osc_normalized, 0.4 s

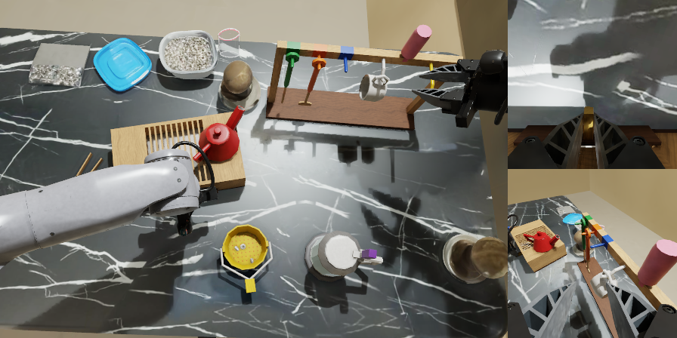R 509 -301 292, 40 71 -57, 87 -50 0, 32. L 344 125 20, 8 2 -100, -23 97 0, 10. Camera 164 3 854, 30 -3 -95, 3 -100 4

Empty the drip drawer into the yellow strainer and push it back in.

[0.000, 0.000, 0.000, 0.000, 0.000, 0.000, 0.22, -0.009, -0.001, 0.002, 0.002, -0.002, -0.005, 1.00]
